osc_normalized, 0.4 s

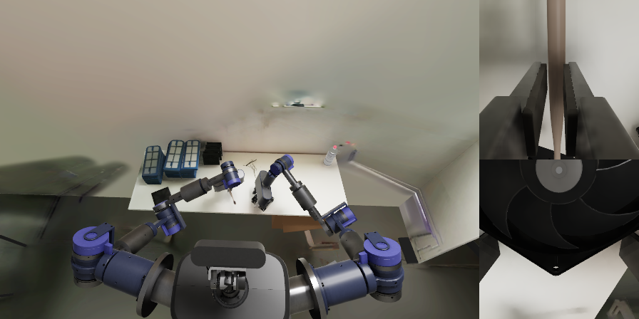R 459 -78 30, -4 26 -96, -99 -12 1, 75. L 492 64 74, 15 3 -99, 40 -92 3, 10. Camera -150 -33 1322, 56 3 -83, 4 -100 -1

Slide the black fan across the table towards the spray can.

[-0.001, -0.115, 0.003, -0.014, -0.002, 0.023, -0.67, -0.004, -0.099, -0.039, 0.004, 0.034, -0.070, 1.00]
